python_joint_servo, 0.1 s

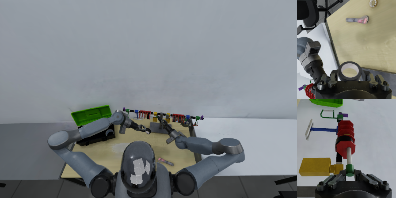R joints -139 -25 70 119 -8 -20 44, 529 -111 299, 80 59 8, -9 0 100, 18. L joints 124 37 -94 -113 16 -41 19, 393 -15 289, 1 -73 -68, 31 65 -69, 52. Camera -111 -51 1242, 68 2 -74, 0 -100 -3
right.servo_j([-2.432, -0.440, 1.230, 2.078, -0.132, -0.343, 0.763])
right.gripper.move(0.018)
left.servo_j([2.161, 0.640, -1.647, -1.967, 0.273, -0.722, 0.323])
left.gripper.move(0.052)

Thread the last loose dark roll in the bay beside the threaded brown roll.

right.gripper.move(0.000)
left.servo_j([2.090, 0.648, -1.654, -1.911, 0.414, -0.813, 0.228])
left.gripper.move(0.011)
